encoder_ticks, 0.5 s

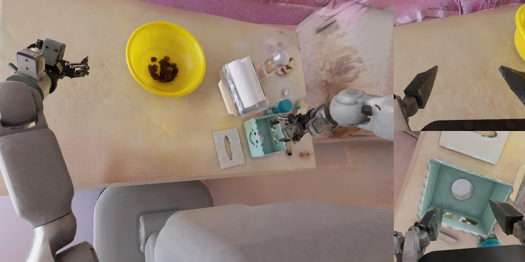R joints -118 -23 36 107 0 5 -35, 279 -395 127, -6 7 -100, 83 55 -1, 71. L joints 65 -78 -48 -93 11 28 43, 532 321 133, 77 -25 -59, -31 -95 1, 88. Camera 151 200 850, 17 -34 -92, -7 -94 33
709,1785,2453,3263,2049,2102,1653,71,2783,1157,1501,993,2173,2366,2532,88

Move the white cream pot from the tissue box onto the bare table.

558,1748,2516,3201,2052,2097,1732,72,2783,1157,1501,993,2173,2366,2532,88
